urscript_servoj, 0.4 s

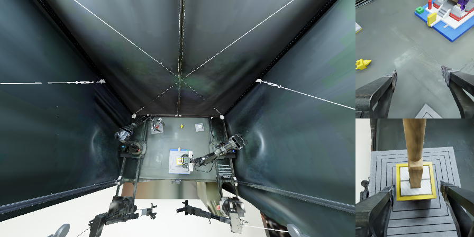R joints 27 -9 16 -35 42 48, -137 -30 271, 3 76 -65, 100 -4 0, 61. L joints 64 2 29 -61 78 127, 194 166 170, -46 -73 -50, -81 58 -10, 63. Camera -180 15 1234, 43 -1 -90, 1 -100 1
servoj([0.4760, -0.1616, 0.2841, -0.6122, 0.7327, 0.8339]) # right
rq_move(14) # right
servoj([1.1120, 0.0362, 0.5088, -1.0659, 1.3565, 2.2148]) # left
rq_move(4) # left

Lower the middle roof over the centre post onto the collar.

servoj([0.5756, -0.3235, 0.4104, -0.6534, 0.8678, 0.9111]) # right
rq_move(12) # right
servoj([1.5337, -0.0567, 0.7809, -1.2419, 1.2346, 2.5066]) # left
rq_move(1) # left
